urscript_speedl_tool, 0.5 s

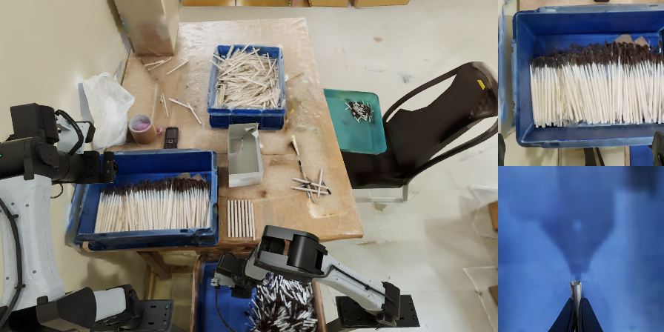R -34 1120 226, -23 97 -1, 7 3 100, 5. L -358 596 376, -1 88 48, 100 -1 4, 98. Camera 950, 1 84 55, 100 -1 0

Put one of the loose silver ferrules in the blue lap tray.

speedl(in_tool([0.000, -0.002, 0.001, 0.00, -0.01, 0.00]), a=5) # right
rq_move(255) # right
speedl(in_tool([0.000, 0.000, 0.000, 0.00, 0.00, 0.00]), a=5) # left
rq_move(0) # left
